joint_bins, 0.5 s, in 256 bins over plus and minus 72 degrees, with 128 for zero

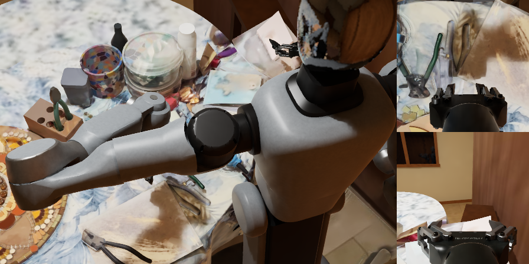R joints -81 78 30 115 9 -25 -7, 544 -211 161, 95 17 -26, 17 -99 -1, 102. L joints 146 0 -72 -135 27 4 66, 211 308 61, 0 0 -100, -63 77 0, 48. Camera -546 420 1363, 55 -17 -82, -30 -95 0

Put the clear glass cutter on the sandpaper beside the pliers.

128 128 128 128 128 128 128 255 130 152 125 132 114 144 122 122
